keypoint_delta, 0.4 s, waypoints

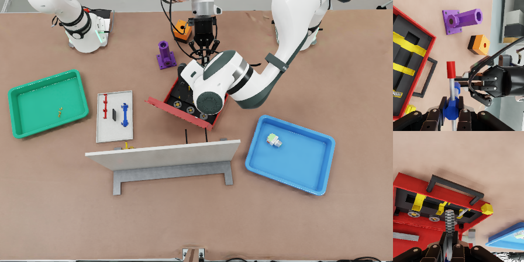R 23 904 633, 4 71 -70, 100 0 7, 13. L 23 825 540, -1 67 74, -4 -74 67, 21. Camera 1043, -1 94 33, 100 1 0

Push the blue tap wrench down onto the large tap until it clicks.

R500502502513501501488501500 L511488501492522479490490507
